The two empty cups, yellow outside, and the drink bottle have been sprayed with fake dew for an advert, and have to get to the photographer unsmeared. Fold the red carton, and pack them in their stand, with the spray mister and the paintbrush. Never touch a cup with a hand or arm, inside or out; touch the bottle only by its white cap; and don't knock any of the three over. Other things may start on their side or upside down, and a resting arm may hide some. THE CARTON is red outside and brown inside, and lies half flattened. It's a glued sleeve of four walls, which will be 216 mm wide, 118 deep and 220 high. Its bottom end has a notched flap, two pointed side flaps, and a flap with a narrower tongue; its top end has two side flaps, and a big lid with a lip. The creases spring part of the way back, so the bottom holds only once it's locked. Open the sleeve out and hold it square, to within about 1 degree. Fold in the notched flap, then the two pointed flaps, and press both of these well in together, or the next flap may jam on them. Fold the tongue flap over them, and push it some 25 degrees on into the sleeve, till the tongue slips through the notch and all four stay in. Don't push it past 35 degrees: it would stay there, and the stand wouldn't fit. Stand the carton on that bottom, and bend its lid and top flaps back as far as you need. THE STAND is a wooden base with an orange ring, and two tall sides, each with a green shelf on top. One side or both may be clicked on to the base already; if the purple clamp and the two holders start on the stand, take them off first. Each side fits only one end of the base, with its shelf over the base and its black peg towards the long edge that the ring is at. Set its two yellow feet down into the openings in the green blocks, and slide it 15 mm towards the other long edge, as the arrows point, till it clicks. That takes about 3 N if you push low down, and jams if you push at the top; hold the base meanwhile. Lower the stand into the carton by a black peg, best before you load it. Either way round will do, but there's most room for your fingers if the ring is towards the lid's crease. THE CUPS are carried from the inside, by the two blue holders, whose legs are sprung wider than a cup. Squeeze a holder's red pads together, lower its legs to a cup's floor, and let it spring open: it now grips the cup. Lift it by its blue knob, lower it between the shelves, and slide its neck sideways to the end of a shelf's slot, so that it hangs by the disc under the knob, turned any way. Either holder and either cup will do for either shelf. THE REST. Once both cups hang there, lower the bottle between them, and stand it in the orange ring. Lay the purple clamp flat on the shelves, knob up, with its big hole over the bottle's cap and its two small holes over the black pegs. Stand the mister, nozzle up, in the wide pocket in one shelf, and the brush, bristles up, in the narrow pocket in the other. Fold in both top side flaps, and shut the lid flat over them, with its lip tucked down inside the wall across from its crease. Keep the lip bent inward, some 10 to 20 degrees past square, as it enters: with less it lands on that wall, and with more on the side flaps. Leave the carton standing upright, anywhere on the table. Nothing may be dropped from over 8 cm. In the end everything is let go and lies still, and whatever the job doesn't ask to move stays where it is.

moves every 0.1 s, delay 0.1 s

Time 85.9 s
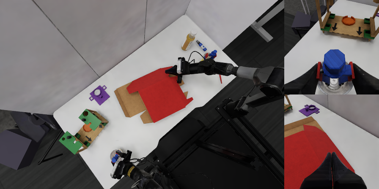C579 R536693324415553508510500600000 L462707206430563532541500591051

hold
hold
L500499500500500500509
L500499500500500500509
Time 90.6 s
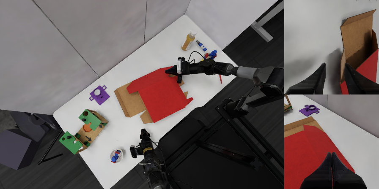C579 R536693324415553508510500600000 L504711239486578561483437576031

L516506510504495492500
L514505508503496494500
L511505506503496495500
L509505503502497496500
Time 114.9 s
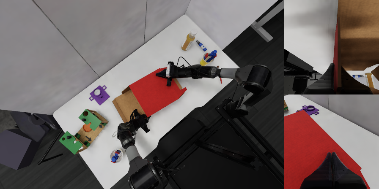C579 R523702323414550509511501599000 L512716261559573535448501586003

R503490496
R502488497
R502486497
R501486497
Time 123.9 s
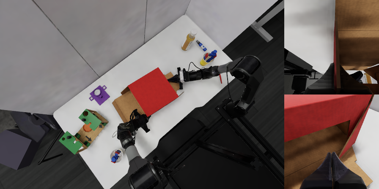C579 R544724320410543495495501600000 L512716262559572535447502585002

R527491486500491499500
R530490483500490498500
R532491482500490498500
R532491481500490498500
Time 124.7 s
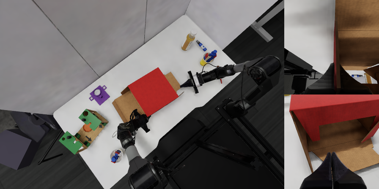C579 R564717307415546475472500596000 L512716262559572535447502585002

R530500472499491498500
R522507472499494499500
R514512475500496500500
R503517481
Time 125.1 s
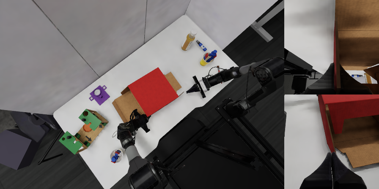C579 R573718297418547467463502593000 L512716262559572535447502585002

R495521486
R488520496
R484517505
R479511515
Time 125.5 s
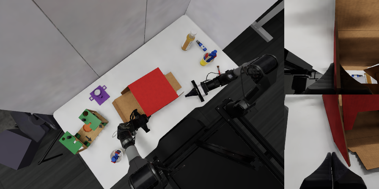C579 R572723293418547466462501593000 L512716262559572535447502585002

R474506523
R472503523
R475504518
R478504514
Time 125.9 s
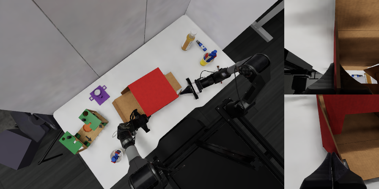C579 R563725298418546466462500592000 L512716262559572535447502585002

R486504510
R488504508
R488504507
R487504506
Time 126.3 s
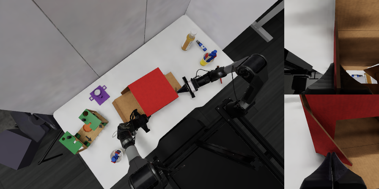C579 R558725300418546466461500592000 L512716262559572535447502585002

R488504506
R489504506
R490504506
R490504507501503499500
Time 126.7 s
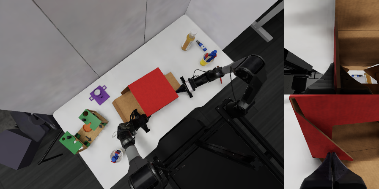C579 R555725300418546465461500592000 L512716262559572535447502585002

R491503507
R493503507
R495502507
R496502506
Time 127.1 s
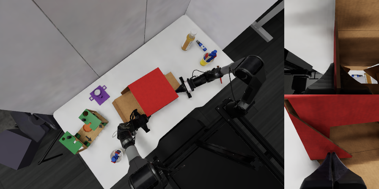C579 R554726300418547466462500593000 L512716262559572535447502585002

R496502506
R496502506
R497502505
R498501503
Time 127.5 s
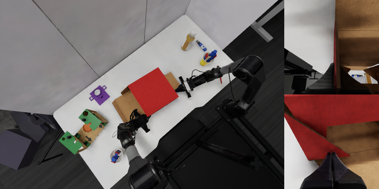C579 R553726301418547467463500593000 L512716262559572535447502585002

hold
hold
hold
R494500498
R488499497
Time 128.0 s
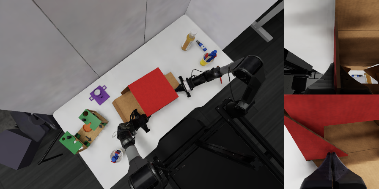C579 R552726301418547468463500593000 L512716262559572535447502585002

R494496499
R502494502
R512489506502499501500
R519484508504497502500
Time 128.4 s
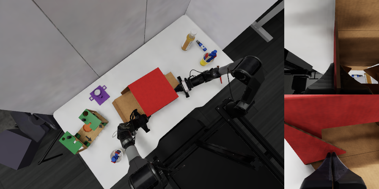C579 R551726301418548468464500593000 L512716262559572535447502585002

R521484506509494503514
R520486502512492504510
R517488501515490505518 L500500500499500499498
R515490501518488506511
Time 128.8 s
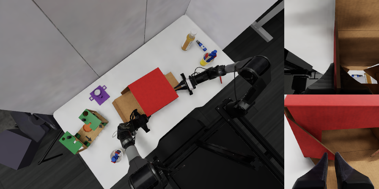C579 R555721305418548469460490591014 L512716262559572535447502585002

R513492501519488507522 L499500499501500498498
R513494501520487507517 L498499499501500497498
R513495502520487507521 L498499498502500495498
R512495503521487506514 L497499498502499494498
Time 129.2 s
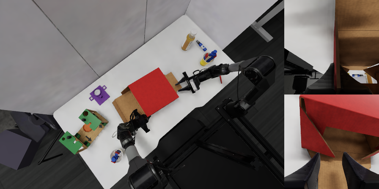C579 R558719307418549469451469582041 L512716261560572535448501586002

R512495504521488506520 L498499499502499494498
R512495505521488506514 L498499499502499494498
R513495506521489506521 L497500499501498495498
R513496505521490505515 L498500499501498496498
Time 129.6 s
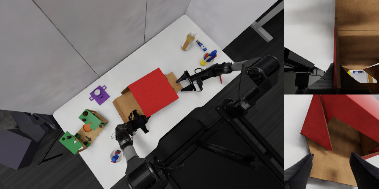C579 R560718309419550470445449566068 L512716261563569537449500586002

R513496505521490505519 L498500500500498497498
R513498504520491504513 L498500500500498497498
R512499504519491504515 L498500500500498497498
R511500504519491504510 L499500500499498497498
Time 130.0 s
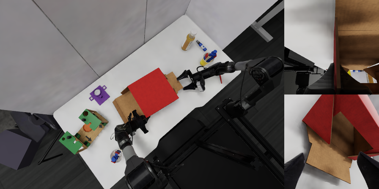C579 R563716311418551474443433547093 L511716261564567537449500586002

R509500503519491504505
R508501503518491504500
R507501503518492504500
R506501504517492505500
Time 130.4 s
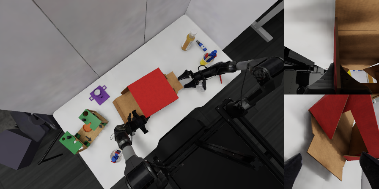C579 R564716313418552476443422526099 L511716261564567537449500586002

R504502505517492505500
R503502505517492505500
R502503506516492506500
R502503507516492506500
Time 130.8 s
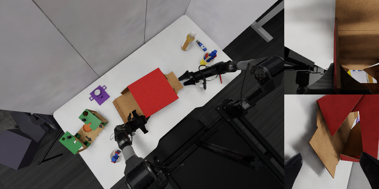C579 R565716315417552478446416505099 L511716261564567537449500586002

R501502506512493505500
R501500504509494504500
R501500502505497502500
R502500500502498501500
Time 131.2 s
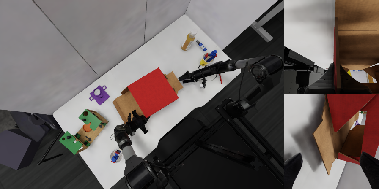C579 R564717317416551479450414490099 L511716261564567537449500586002

R503500499
R503500499
R503500498
R502500498
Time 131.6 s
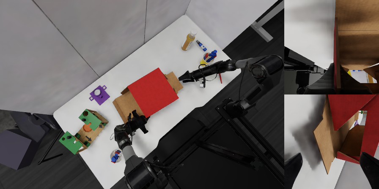C579 R564717318416551480451414488099 L511716261564567537449500586002

R502501498
R501501498
R501501498
hold
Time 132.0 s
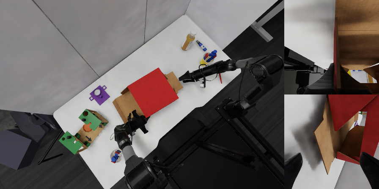C579 R565717318416550479451414488099 L511716261564567537449500586002

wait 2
R498500497
R495500495
R490500492
R485500489
R482501487
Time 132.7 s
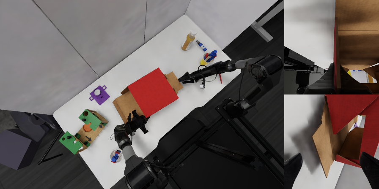C579 R563717315416550478452413488099 L511716261564567537449500586002

R481501487500502500500
R483496490500502502500
R486492492500502503500 L500500501498498499498
R489485494499502504500 L501500501498498501498
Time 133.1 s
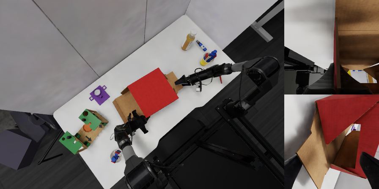C579 R557716311415548477453412488099 L511716261564567537449500586002

R490479495499502505500 L501501501497498501498
R488474495499502505500 L502501502496498503498
R486472493499501505500 L502501503496498504498
R483475491499501503500 L502501503496498505498
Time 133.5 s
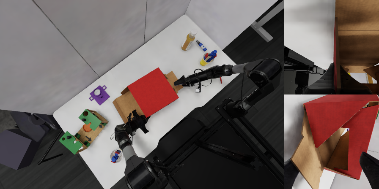C579 R555712309414545478456411488099 L512716261564568537449501586002

R480478491499501500500 L502501502496498505498
R479483492500501498500 L501501502497498504498
R477481489500500500500 L501500502497499503498
R480484488499499501485 L501500502498499503498
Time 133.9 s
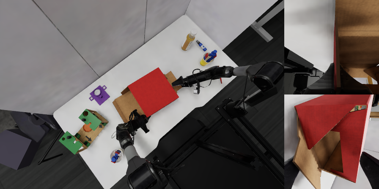C579 R552711308417552481450414488100 L512716261561570536448502585003

R484488489499499501485 L501500502
R487492491499499501473
R490498493500499500480
R490501492500499501475
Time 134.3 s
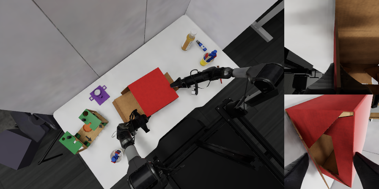C579 R549710306417552480449415488073 L512716261560572535447502585002

R490505490500499501483
R491505490500499500491
R492507490499498500500
R492508489499498501500
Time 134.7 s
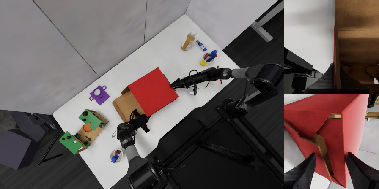C579 R546709305415550481452413488052 L512716261560572535447503585002

R491508489499498502500
R492507489499498502500
R494508490
R496507491
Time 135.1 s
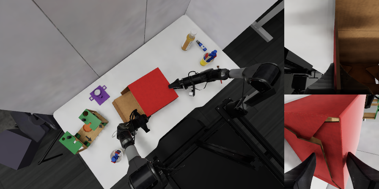C579 R544709304413546480455411489052 L512716261560572535447503585002

R497507492
R498508492
R498507492
R498508492
R498508492
R498508492
R498508492
R499507492
R499507492
R499508492
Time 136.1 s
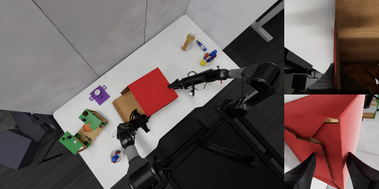C579 R544709304413545480456411489052 L512716261560572535447503585002

R499507493
R499507493
R499507493
R499507493
R500507493
R500507493
R500507492 L501500500
R501507492
R501507491 L501500500502501502498
R502507490 L501500499503501502498
R502507490 L501500499503501503498
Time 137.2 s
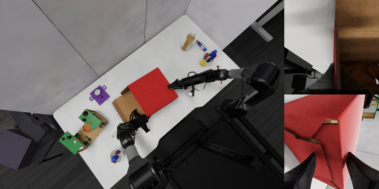C579 R543709304413545481456411489052 L512717261560572535447503585002

R502507490 L501499500503501503498
R502507491 L501499500503501502498
R502507492 L501499501503502502498
R502507492 L501499501503502502498
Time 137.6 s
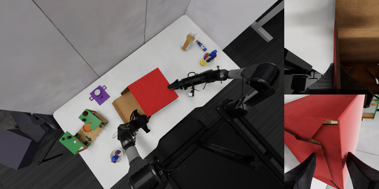C579 R543709303413545481456411489052 L512717261559572536446502584002

R502507493
R502507493
R502507493
R502507493
R502507493
R502507493
R502507493
R502507493
R502507493
R502507493
R501507492499499498500
R499507491499499499500
R496508489498498501500
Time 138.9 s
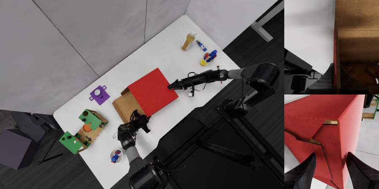C579 R543709303413545481457411489052 L512717261559572536446501584002

R493508487498497502500
R489508484497497503500
R487508482497497504500
R486509481497497505507
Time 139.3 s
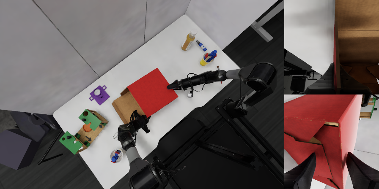C579 R542709303410540481461409491052 L512717261558573537445501584002

R486508480498496505507 L503500501
R489508481499496504500 L503500501501503500498
R493506485499496502500 L503500501
R495506487499496500500 L503500501
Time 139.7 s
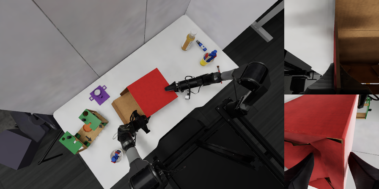C579 R538710300408534481467406493059 L512717261557573537445500584002

R497506489499496499500 L503500502
R497505489500496499500 L503500502
R497505489500497499500 L503500502
R500503491500496498500 L503500502
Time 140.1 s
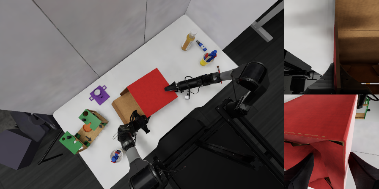C579 R538710300408533480468406493059 L512717261557573537445500584002

R503501493500496497500 L503500502
R511499499500497496510 L503500502
R517497504501497495510 L503500501
R516497506501498495505 L503500502
R515494510501500497500 L503500502
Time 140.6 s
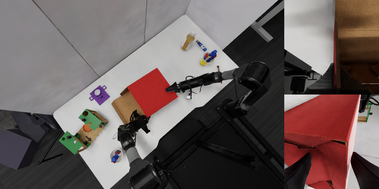C579 R541711299410537477464407491068 L512717261557573537446500584002

R513492512 L503500501
R513492513 L502500501
R511492513500502500500 L502500501
R509491513500502500500
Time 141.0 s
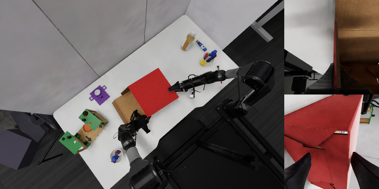C579 R545711300412540475462408490068 L513717261558573537447500585002

R506491512
R506491512
R507491512501502500500
R508491513
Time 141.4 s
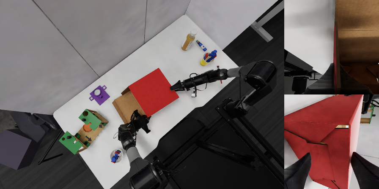C579 R547711301412541475460409491068 L513717261558573537447499585002

R505491511
R503492510501503501500
R501492509501503501500
R501493509501503501500
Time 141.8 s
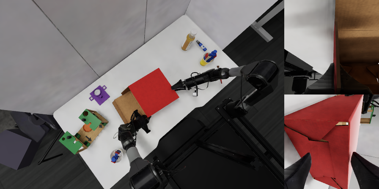C579 R549710302413541474460409490068 L513717261558573537447499585002

R501493510501503501500
R500493509501503501500
R500494507
R500496505
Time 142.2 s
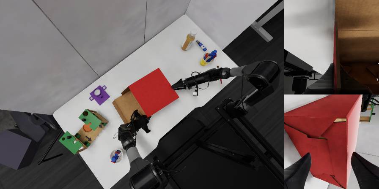C579 R549709303412541476460409490068 L513717261558573537447499585002

R500498504
R499499502
hold
hold
